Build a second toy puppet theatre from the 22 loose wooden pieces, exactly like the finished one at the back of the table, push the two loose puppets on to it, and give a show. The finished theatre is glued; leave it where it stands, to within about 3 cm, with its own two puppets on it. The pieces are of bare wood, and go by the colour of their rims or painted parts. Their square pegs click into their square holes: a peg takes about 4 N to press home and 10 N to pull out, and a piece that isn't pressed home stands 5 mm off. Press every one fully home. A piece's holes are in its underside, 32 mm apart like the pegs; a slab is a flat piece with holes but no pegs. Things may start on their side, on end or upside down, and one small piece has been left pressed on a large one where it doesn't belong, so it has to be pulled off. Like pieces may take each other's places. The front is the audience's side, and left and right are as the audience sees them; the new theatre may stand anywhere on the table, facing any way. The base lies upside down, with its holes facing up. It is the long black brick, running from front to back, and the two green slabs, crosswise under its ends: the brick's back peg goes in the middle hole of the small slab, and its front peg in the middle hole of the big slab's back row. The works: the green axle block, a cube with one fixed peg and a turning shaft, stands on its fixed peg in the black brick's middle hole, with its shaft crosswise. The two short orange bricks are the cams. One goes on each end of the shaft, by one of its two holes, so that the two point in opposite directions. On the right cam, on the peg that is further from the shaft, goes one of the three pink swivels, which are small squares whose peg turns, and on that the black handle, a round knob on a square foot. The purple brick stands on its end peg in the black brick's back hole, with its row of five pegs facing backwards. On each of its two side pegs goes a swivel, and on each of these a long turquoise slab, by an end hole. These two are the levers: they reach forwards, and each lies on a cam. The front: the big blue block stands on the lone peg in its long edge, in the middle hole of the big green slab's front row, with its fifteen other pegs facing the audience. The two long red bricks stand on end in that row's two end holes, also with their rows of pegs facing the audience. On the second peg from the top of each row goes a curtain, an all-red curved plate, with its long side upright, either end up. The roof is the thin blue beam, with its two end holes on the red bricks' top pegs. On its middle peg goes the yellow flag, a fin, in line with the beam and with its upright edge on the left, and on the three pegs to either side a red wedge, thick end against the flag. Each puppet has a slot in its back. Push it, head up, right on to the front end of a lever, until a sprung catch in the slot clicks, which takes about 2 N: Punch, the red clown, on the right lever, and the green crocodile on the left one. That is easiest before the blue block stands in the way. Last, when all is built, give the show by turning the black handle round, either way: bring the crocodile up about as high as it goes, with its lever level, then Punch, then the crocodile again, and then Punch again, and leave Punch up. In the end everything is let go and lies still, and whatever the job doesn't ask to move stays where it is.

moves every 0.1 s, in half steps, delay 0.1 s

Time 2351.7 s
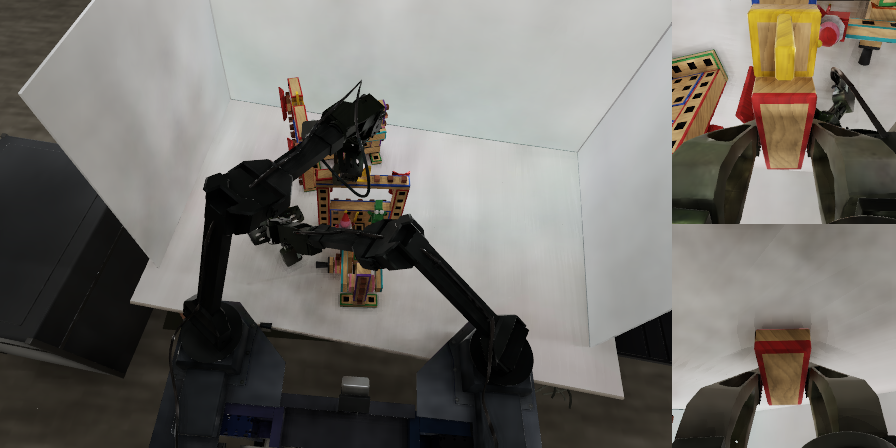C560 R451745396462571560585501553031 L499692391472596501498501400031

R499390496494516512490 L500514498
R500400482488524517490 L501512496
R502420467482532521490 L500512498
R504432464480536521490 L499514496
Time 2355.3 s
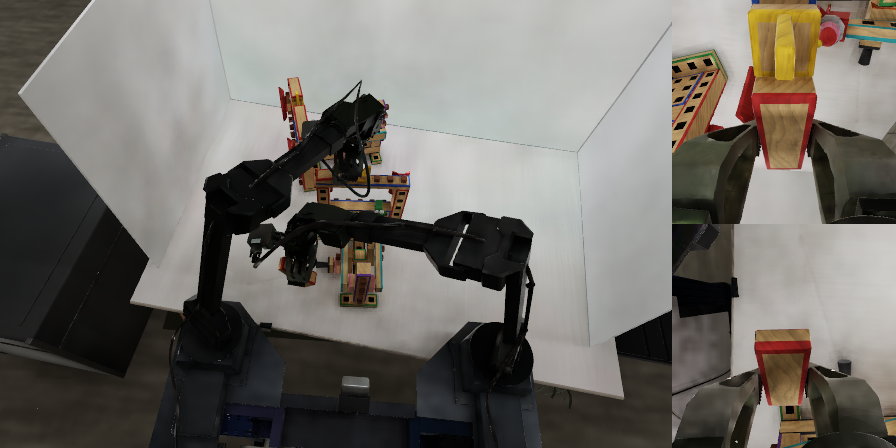C560 R479711337485599493486491401031 L499692391472596501498501400031

R513442442472536504490 L501514496
R520438444472538502490 L499514496
R522432444474536502490 L501514496
R524432455480530503490 L500514498
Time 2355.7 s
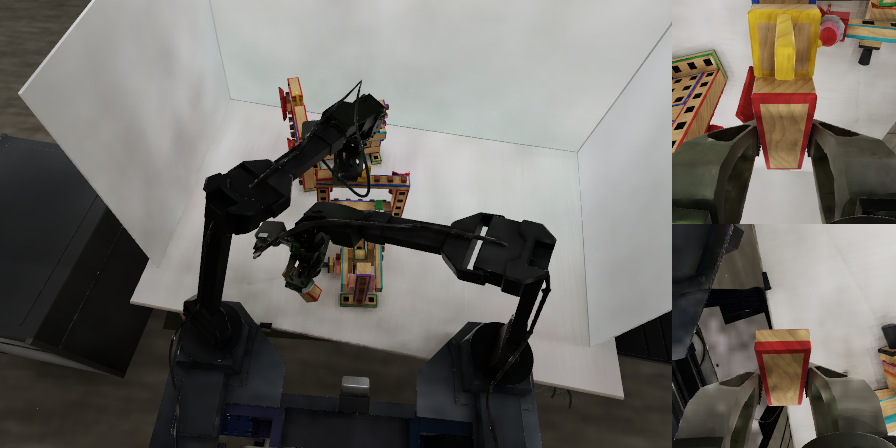C560 R482705327484597480463475410031 L499692391472596501498501400031

R526438471484526502490 L500512498
R515452484491516504490 L500514498
R509470496497508505490 L499514496
R502480501499504504490 L500514498
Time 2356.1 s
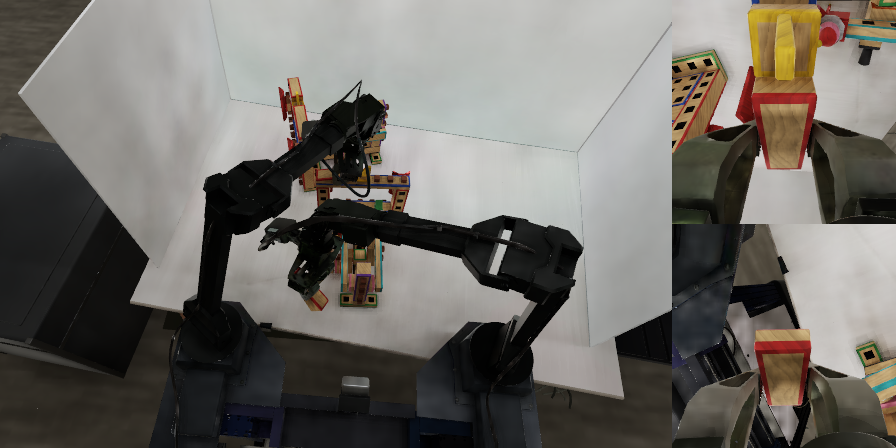C560 R486698322482595474453468418031 L499692391472596501498501400031

R500482502 L499514496
R499480502501502506490 L500512498
R499482502501502506490 L498514499
R499482504501504506490 L500512498
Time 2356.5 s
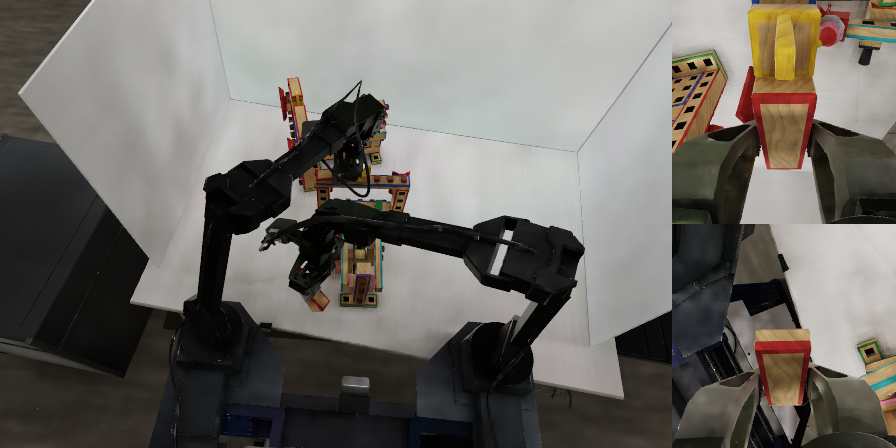C560 R486698321483595473452468418031 L499692391472596501498501400031

R497482505501504506490 L501514498
R499482504501502506490 L500512498
R499480504501504506490 L500514498
R497478505501504506490 L500512498
R499482504501502506490 L500514498
R499482504499502506490 L501514496
R497480505499504506490 L501512496
R497480505501502506490 L500514498
R497480505501502506490 L500514498
R499480504501502506490 L498514499
R497480505501502506490 L500512498
R497482503501502506490 L500512498
R497480505501502506490 L501514496
R497480507501504506490 L500514498
R497480507501504506490 L499514496
R497482505501502506490 L499514496
R497480507501504506490 L500512498
R497480507501502506490 L500512498
R510468498497510503490 L501514496
R519456494492518502490 L499514496
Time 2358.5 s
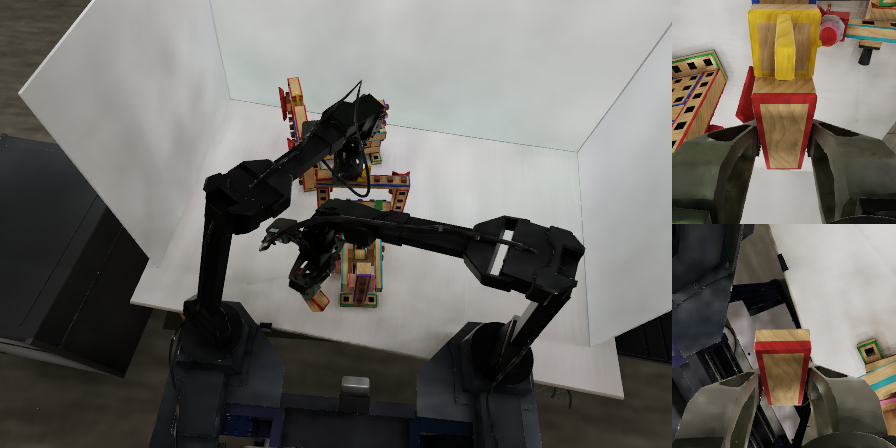C560 R486698321483595473452468418031 L499692391472596501498501400031

R548428487489528498490 L499512496
R577410488488534493490 L500512498
R583418495492532492490 L500514498
R581430506496530491490 L500514498
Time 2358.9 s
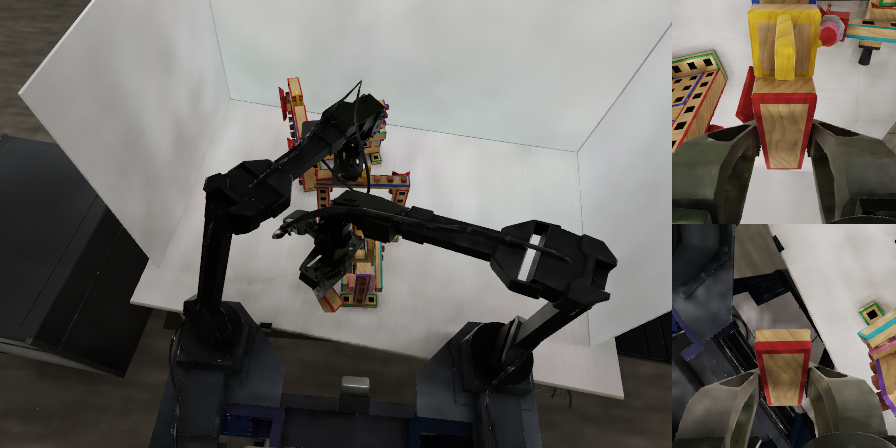C560 R495688319483594470438466429031 L499692391472596501498501400031

R578444509500526490490 L499512496
R551460509501518496490 L501514496
R551468517503522493490 L500512498
R561470523502528491490 L500514498
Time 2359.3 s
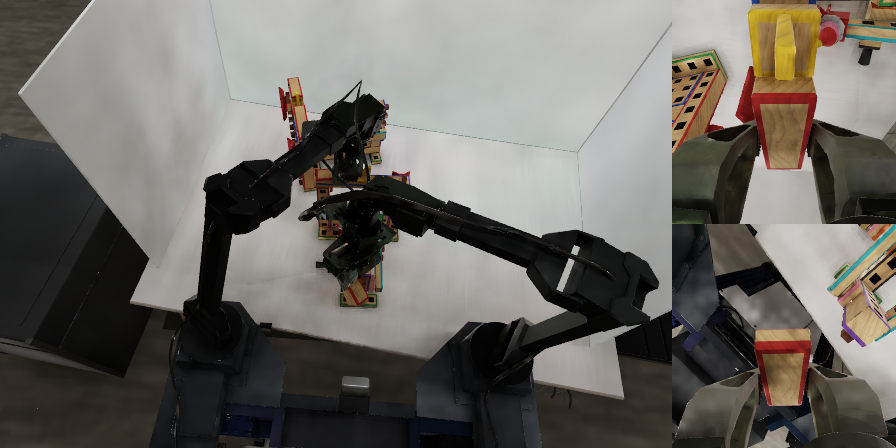C560 R506680320486595471427471439031 L499692391472596501498501400031

R564468526504528491490 L500514498
R564474536506532490490 L500514498
R563478543506536488490 L501514496
R547482534504528493490 L499514496
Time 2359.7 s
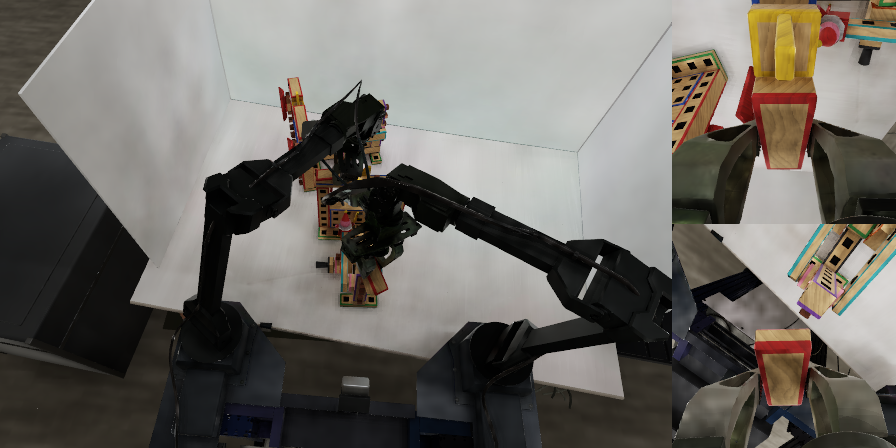C560 R517676325489596476415478451031 L499692391472596501498501400031

R545484543504532493490 L501514496
R545486553504536491490 L499514496
R548490565504544491490 L499514496
R545490572504548493490 L500512498
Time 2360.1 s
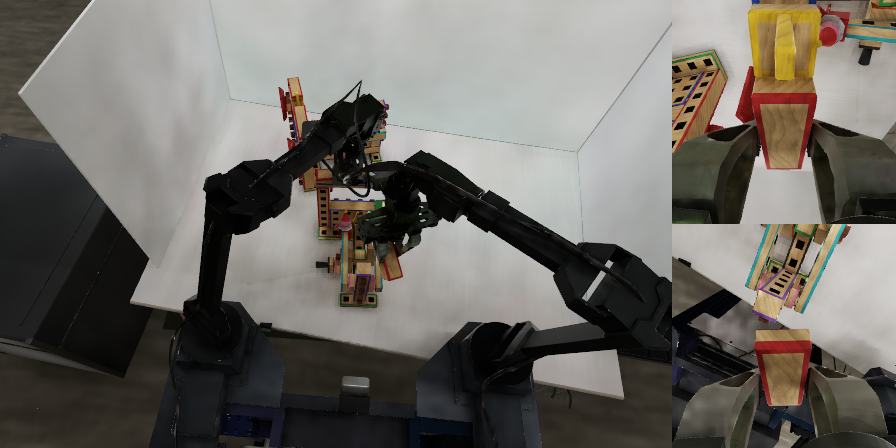C560 R525675332492598480406485469031 L499692391472596501498501400031

R538492567503546493490 L500514498
R531490565503546495490 L500512498
R524488560500546500490 L500514498
R518488558499548504490 L500512498
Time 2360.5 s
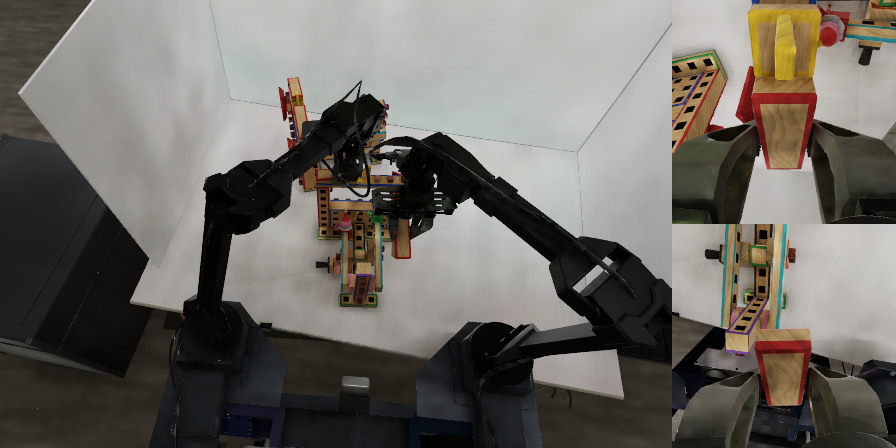C560 R531675343491598483400491497031 L499692391472596501498501400031

R512486553497548507490 L499512496
R508486553498548509490 L500512498
R504484552496546509490 L501514496
R504482554496546511490 L500514498
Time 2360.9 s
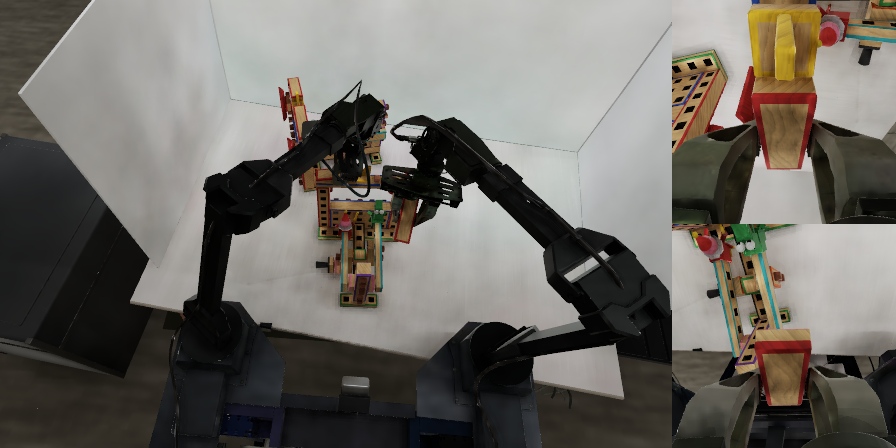C560 R534674352485597483404490525031 L499692391472596501498501400031

R506482552496546511490 L500514498
R506486554496548511490 L501514496
R506484554496546511490 L500512498
R508484553494546512490 L501512496
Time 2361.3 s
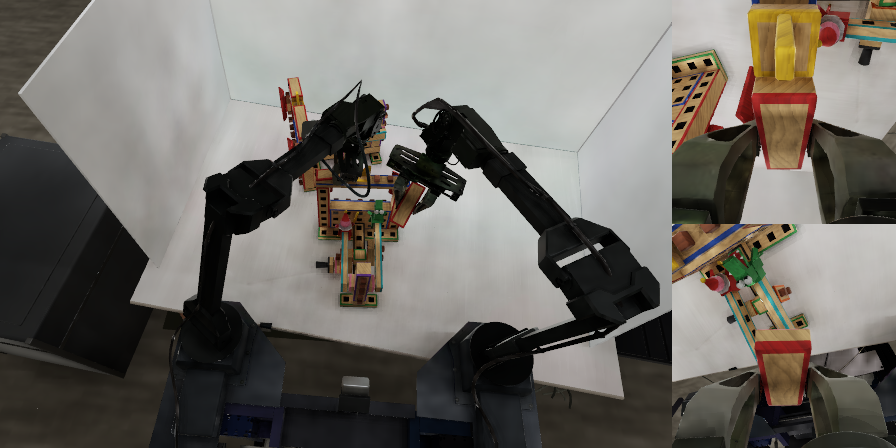C560 R535673360476596484415487551031 L499692391472596501498501400031

R510482553495546514490 L500512498
R513480555495546514490 L500514498
R511480557495544514490 L501514496
R513478556495546514490 L499512496
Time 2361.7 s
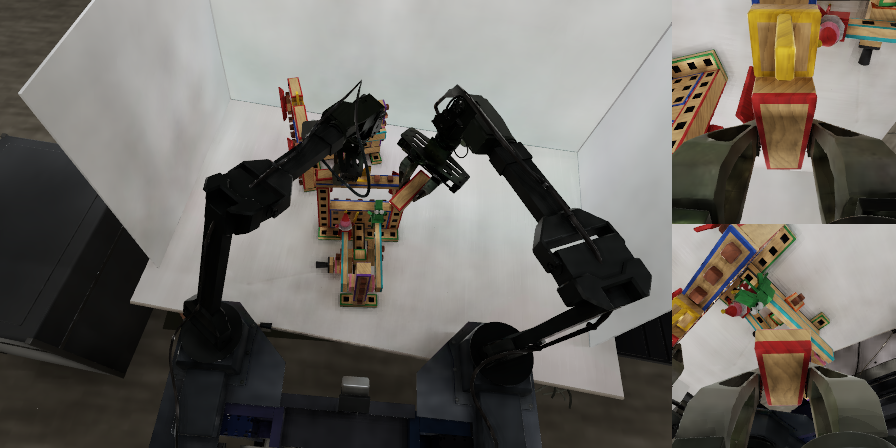C560 R537672368467593487433487573031 L499692391472596501498501400031

R511476555495546515490 L499514496
R513476555493544516490 L500514498
R511476555494544518490 L500512498
R511476555492544518490 L499514496
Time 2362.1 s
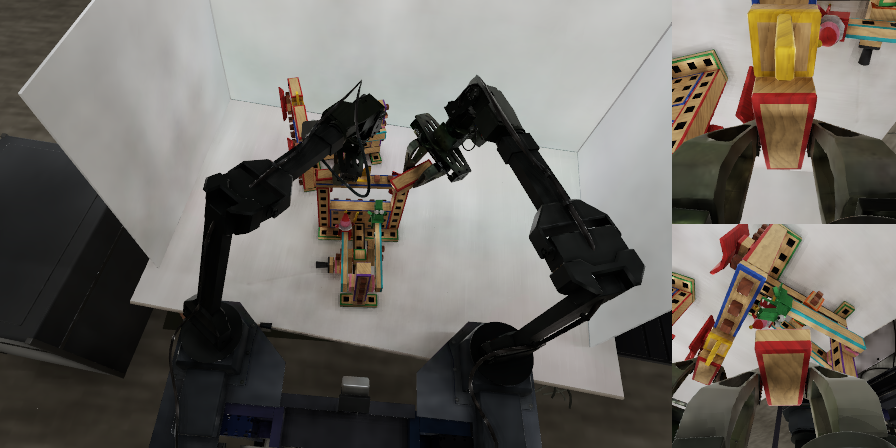C560 R539670377458590491456488589031 L499692391472596501498501400031

R508474553492542520490 L500512498
R506474552490540521490 L499514496
R504472552491540523490 L500512498
R502474551489538525490 L501514498
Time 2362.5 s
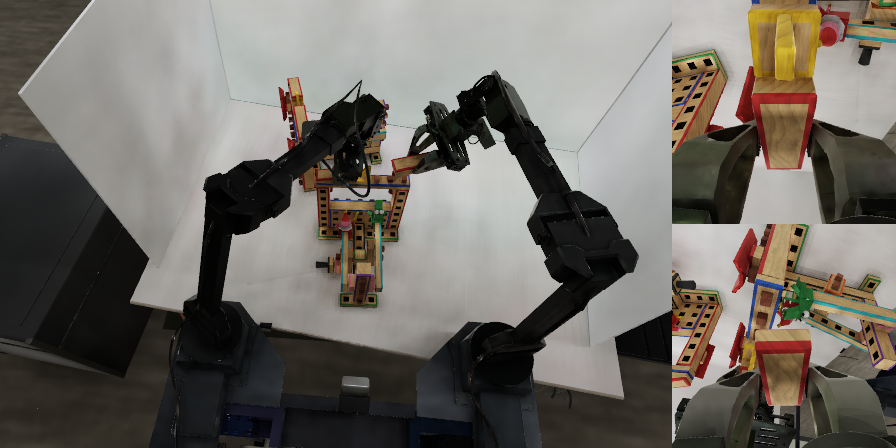C560 R540669385447585496481493598031 L499692391472596501498501400031

R497478548486534528490 L500514498
R494482543484532530490 L499514496
R480492529480522536490 L501512496
R468498520478514538490 L499514496
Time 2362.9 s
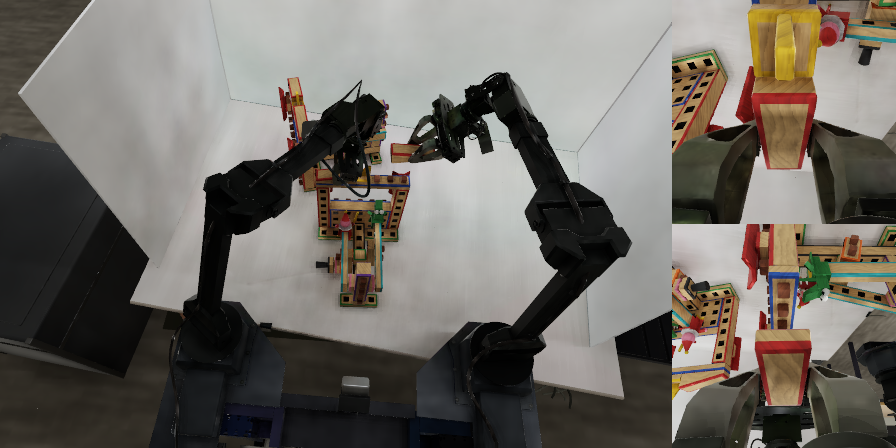C560 R539668392434575498500503600031 L499692391472596501498501400031

R462502511478508538490 L500512498
R464504506480506536490 L499514496
R476502504486506528490 L500514498
R488506503492504518490 L501514496
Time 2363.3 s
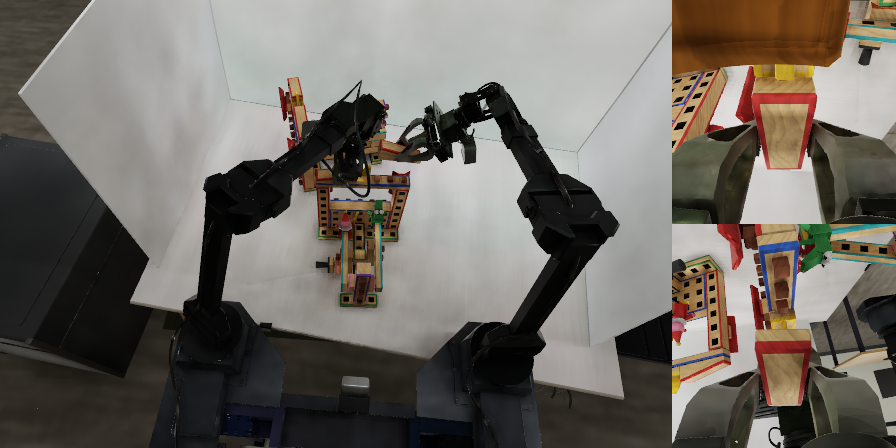C560 R532671394420560492503518598031 L499692391472596501498501400031

R496506501498504511490 L500514498
R501506504502504508490 L500514498
R503506503501504506490 L501514496
R503504503499504504490 L500514498
